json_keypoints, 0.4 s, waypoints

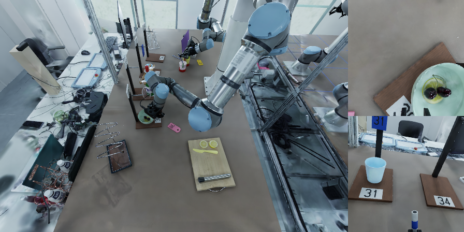R 368 -226 175, 79 -24 -56, -14 -97 22, 7. L 552 463 112, 24 -11 -96, 84 -47 27, 25. Camera 403 1107 996, 1 -59 -80, -100 -4 2
{"right": {"points": [273.2, -197.6, 242.5, 370.1, -213.6, 172.4, 366.5, -239.3, 178.2]}, "left": {"points": [523.0, 476.2, 227.8, 570.9, 452.0, 118.2, 532.9, 473.4, 106.2]}}

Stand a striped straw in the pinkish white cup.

{"right": {"points": [268.3, -199.3, 208.5, 365.0, -218.3, 139.3, 362.3, -237.6, 143.6]}, "left": {"points": [523.0, 476.1, 227.7, 571.3, 451.8, 118.1, 532.5, 473.7, 105.9]}}
